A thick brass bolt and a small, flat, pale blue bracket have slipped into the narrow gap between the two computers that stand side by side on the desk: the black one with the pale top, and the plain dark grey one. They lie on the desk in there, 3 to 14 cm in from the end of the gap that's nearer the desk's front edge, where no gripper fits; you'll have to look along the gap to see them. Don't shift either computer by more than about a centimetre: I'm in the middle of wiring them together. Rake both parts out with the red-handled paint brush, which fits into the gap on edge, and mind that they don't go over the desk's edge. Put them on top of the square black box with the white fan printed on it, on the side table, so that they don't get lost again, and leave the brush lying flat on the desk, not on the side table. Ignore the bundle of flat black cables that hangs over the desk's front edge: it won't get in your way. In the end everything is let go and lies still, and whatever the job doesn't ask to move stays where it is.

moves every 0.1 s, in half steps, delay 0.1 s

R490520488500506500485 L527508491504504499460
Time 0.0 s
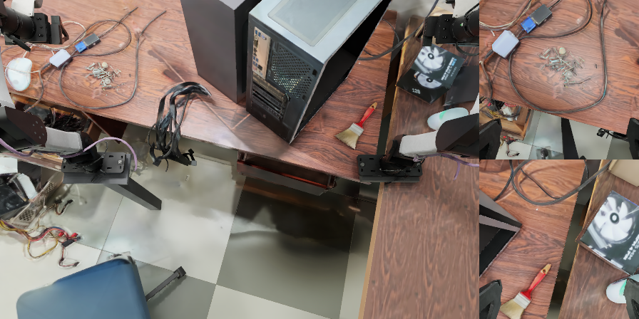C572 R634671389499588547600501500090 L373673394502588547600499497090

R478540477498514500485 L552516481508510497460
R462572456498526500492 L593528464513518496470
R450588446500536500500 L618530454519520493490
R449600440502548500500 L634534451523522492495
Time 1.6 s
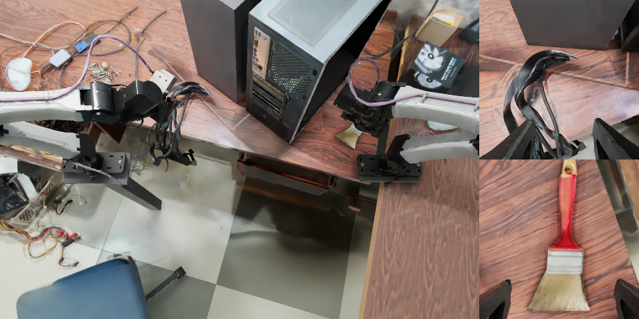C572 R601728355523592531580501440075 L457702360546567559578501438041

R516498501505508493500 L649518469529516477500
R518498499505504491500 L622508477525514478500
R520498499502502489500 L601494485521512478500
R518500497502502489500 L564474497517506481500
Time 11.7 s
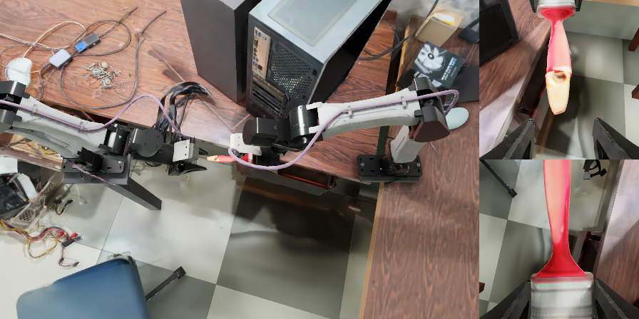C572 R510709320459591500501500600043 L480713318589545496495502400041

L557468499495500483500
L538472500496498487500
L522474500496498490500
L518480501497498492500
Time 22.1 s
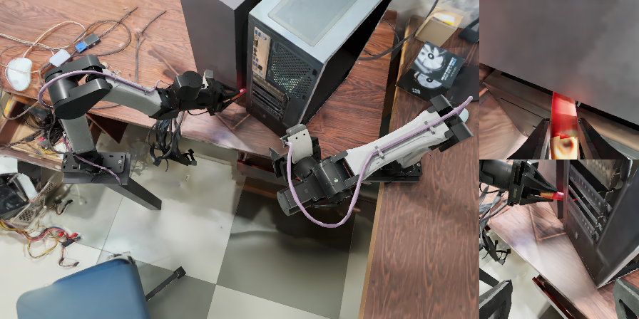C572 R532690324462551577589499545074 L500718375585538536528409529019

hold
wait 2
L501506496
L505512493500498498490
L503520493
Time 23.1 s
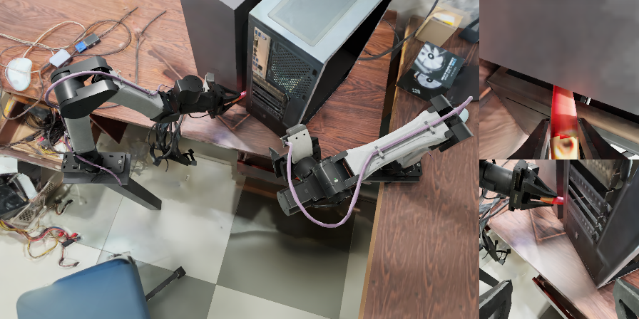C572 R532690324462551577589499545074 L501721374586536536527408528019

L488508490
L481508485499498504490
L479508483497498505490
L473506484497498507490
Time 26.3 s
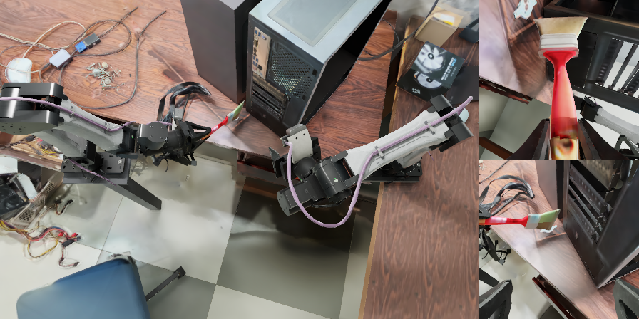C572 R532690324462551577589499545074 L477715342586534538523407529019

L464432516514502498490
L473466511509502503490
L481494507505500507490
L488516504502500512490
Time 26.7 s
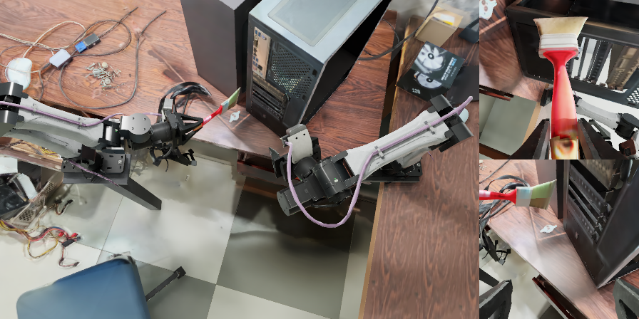C572 R532690324462551577589499545074 L474704344588526539518404524019

L490516504502500510490
L492510503501498506490
L495506505
L495504505
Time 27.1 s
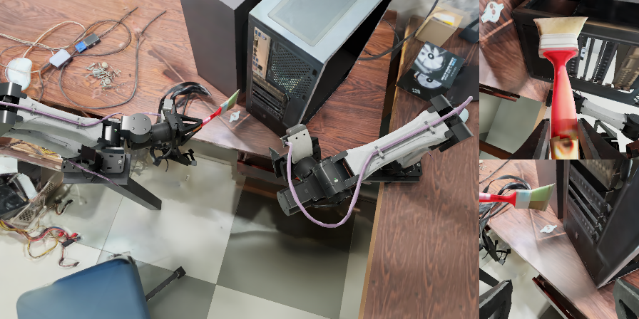C572 R532690324462551577589499545074 L473706344587529539521405523019

L496500503
hold
L498496502
hold
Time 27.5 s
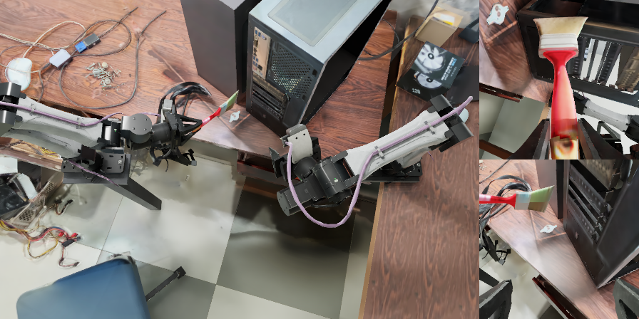C572 R532690324462551577589499545074 L473706344587530539522405523019

hold
hold
L516500510502504502490
L532500519507506505490
L548502530505508507490
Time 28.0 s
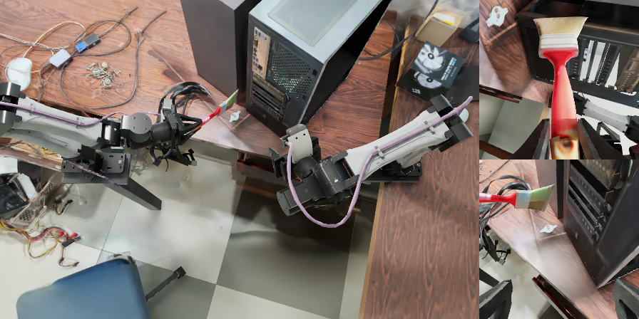C572 R532690324462551577589499545074 L473708346586532540525406522019

L562494532505510503490
L569486537504510499490
L567488539502510500490
L568490541502508500490
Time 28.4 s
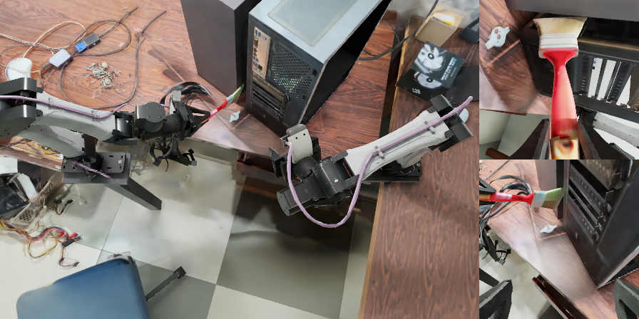C572 R532690324462551577589499545074 L480710354584536541530407521019

L566488544502508500490
L566494544502508500490
L565500546500508502490
L565504548499508504490
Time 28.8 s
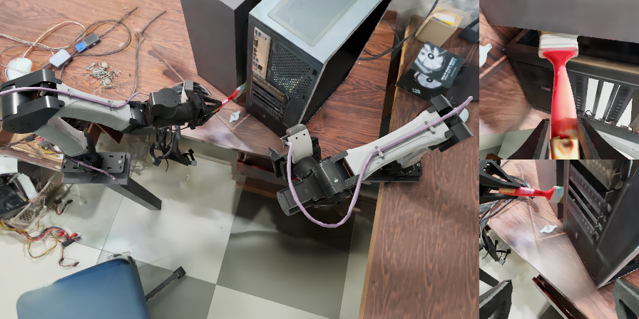C572 R532690324462551577589499545074 L489710363583537541531407520019

L567506550499508506490
L568506553499508504490
L568506555499508504490
L559516547500506502490
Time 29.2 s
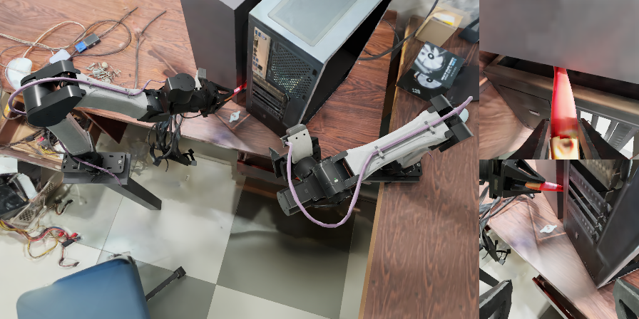C572 R532690324462551577589499545074 L498711373583539541533408521019

L549524536502506498490
L529542515500504500490
L517550505498504500490
L516526499
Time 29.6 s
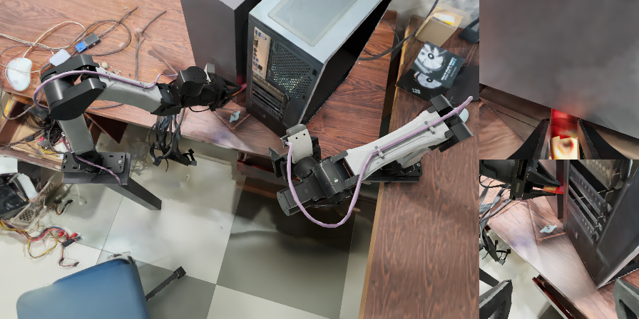C572 R532690324462551577589499545074 L501718378581543540537410521019

L514508500501504496490
L514500500501504496490
L512500498
L512502498
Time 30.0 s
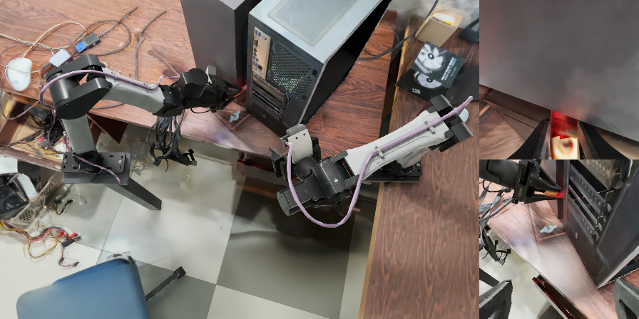C572 R532690324462551577589499545074 L502719378581542540537409521019

L512502498
L510502498
L508500501
L508494501
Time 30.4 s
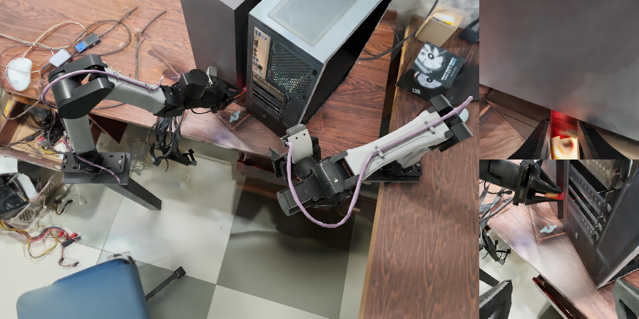C572 R532690324462551577589499545074 L502720378582542539537409521019

L506492501
L504492501
L502496502
hold
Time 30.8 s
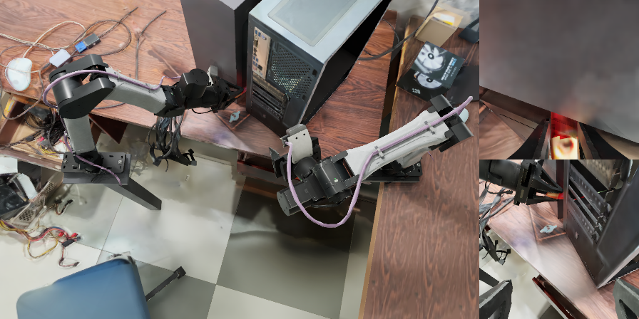C572 R532690324462551577589499545074 L503719378583541539536409520019

hold
L499506504502500498490
L495512507
L493520507
L493530505
L490530504
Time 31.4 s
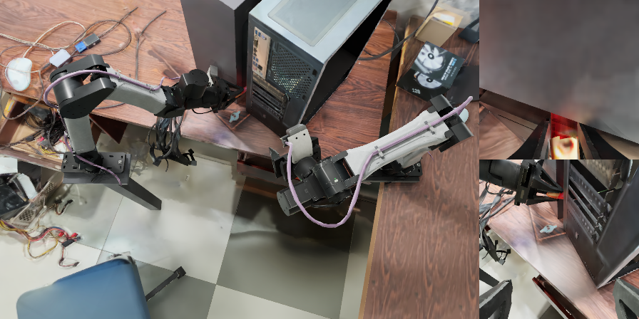C572 R532690324462551577589499545074 L503719378583539539534408519019

L490530504496500503490
L483522497
L478518491
L473518486495500505490
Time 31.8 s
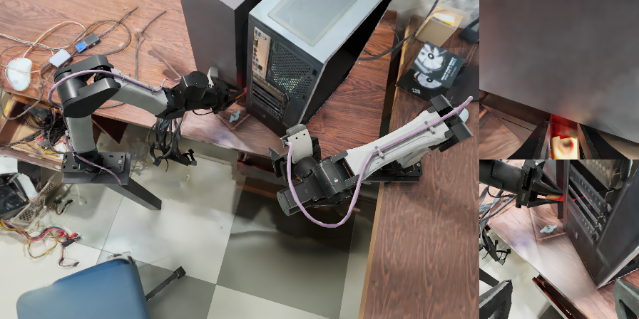C572 R532690324462551577589499545074 L503721378583539539534408519019

L470516481495498505490
L470510477497498505490
L465510473495498505490
L461508472495498505490
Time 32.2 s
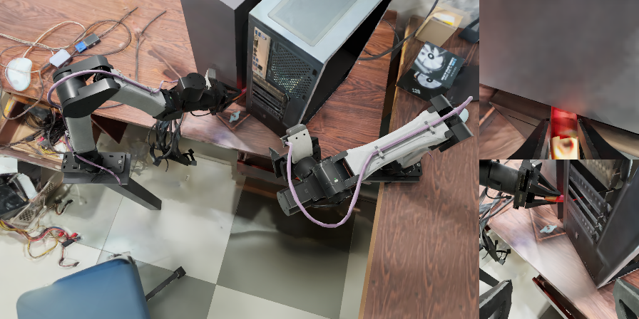C572 R532690324462551577589499545074 L500722377583539539534408519019

L460508466493498505490
L459508462493498505490
L457508463493496505490
L457508463493496505490
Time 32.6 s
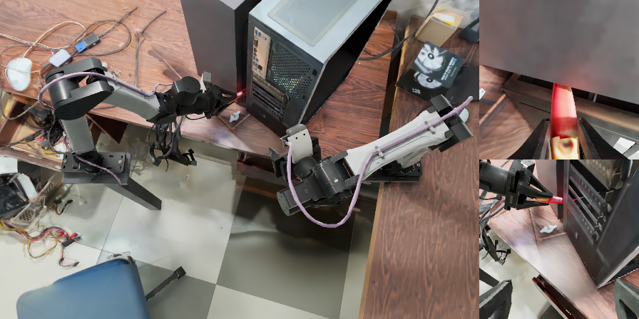C572 R532690324462551577589499545074 L497722373584539538534408519019

L455508463493496505490
L453508463493494505490
L454508465493494505490
L454508467493494505490
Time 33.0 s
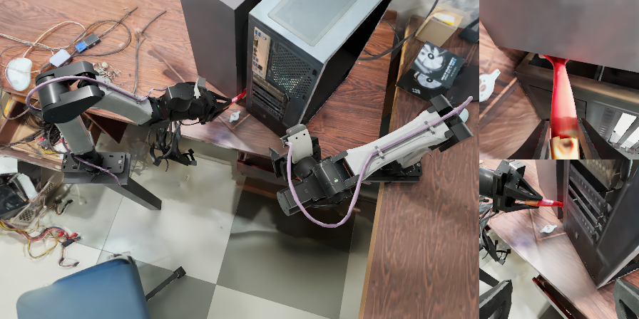C572 R532690324462551577589499545074 L492721367584540537535408520019

L454508469493494505490
L454508467495494505490
L454508467495494505490
L452508470495492505490
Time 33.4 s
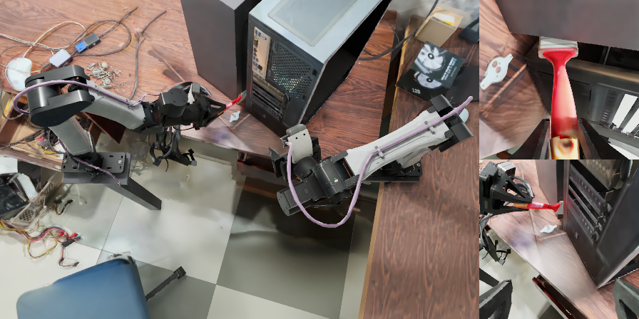C572 R532690324462551577589499545074 L488721362584541537536409520019

L453508471495492505490
L453508471495492505490
L453510471494492503490
L453510471494492503490
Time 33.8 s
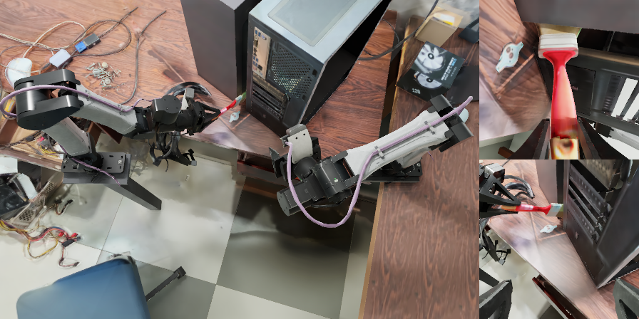C572 R532690324462551577589499545074 L484721358583541537536409521019

L453510473494490501490
L455508473494490499490
L457508473491488497490
L460508470491488495490
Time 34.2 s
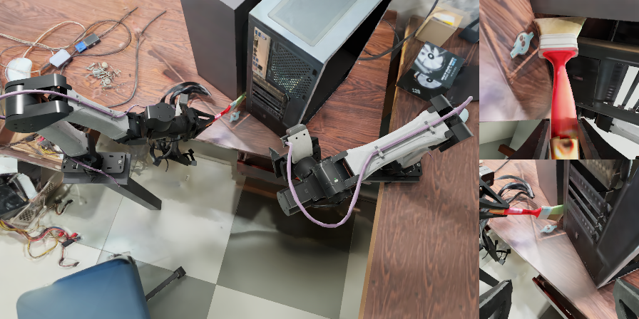C572 R532690324462551577589499545074 L479721353583541537535409522019

L466508467491488495490
L470510467493490497490
L474510468494490499490
L474510468494490499490
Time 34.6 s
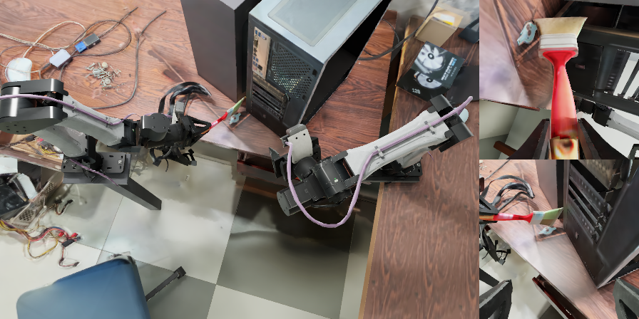C572 R532690324462551577589499545074 L478721346584539537532408524019

L477510469494490499490
L477512469494490501490
L477514469497490505490
L472502476499492506490
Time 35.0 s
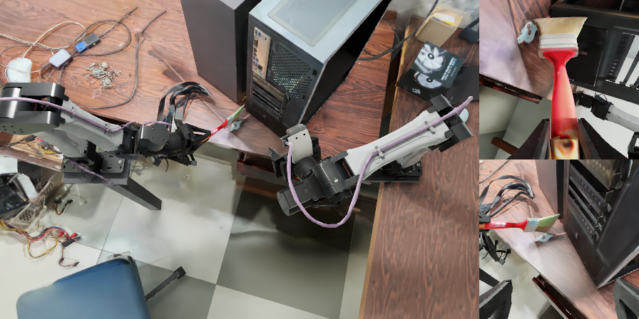C572 R532690324462551577589499545074 L478721339585538536531408525019

L467488483504494510490
L462464502503498508490
L459450511503500508490
L465438522504500501490
